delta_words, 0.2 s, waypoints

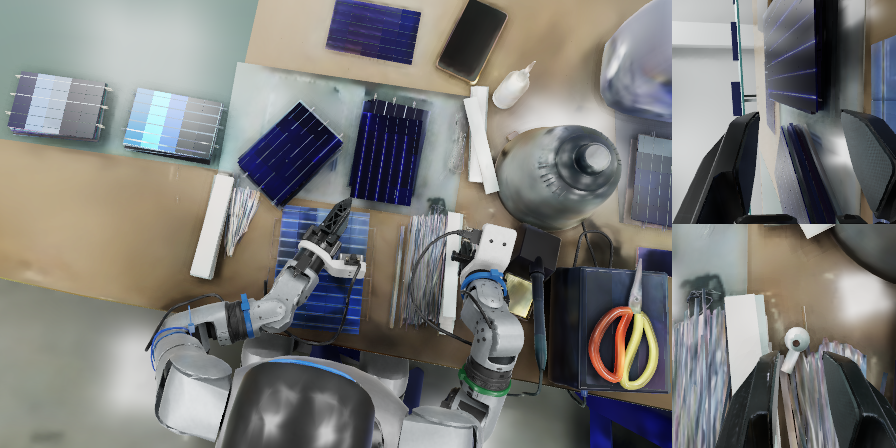R 242 827 90, 16 75 65, 97 0 -24, 24. L 18 815 150, 54 22 81, -5 97 -23, 46. Camera 864, 0 99 15, 100 0 0

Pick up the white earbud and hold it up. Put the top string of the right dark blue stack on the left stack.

R close 1 L left 1 up 2 away 2 tipaway 0 close 1
